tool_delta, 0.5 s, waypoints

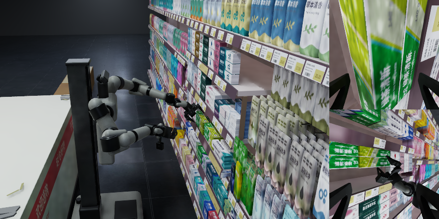R 34 783 1740, 47 42 78, -86 0 52, 83. L 239 810 2067, 71 70 9, -69 72 -8, 90. Camera 1429, 0 34 94, 100 0 0

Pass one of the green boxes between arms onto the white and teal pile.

L505492522476500500493
